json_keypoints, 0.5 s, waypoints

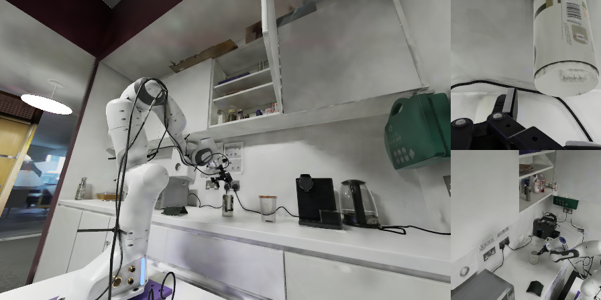R 522 -62 576, 63 -5 -77, 7 100 -1, 87. Camera -363 -576 545, 83 49 26, 50 -87 4
{"arm": {"points": [446.2, -56.0, 668.4, 518.3, -115.6, 576.2, 526.4, -8.7, 575.6]}}

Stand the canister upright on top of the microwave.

{"arm": {"points": [456.9, -53.1, 665.4, 530.5, -112.3, 573.9, 538.2, -5.0, 573.9]}}
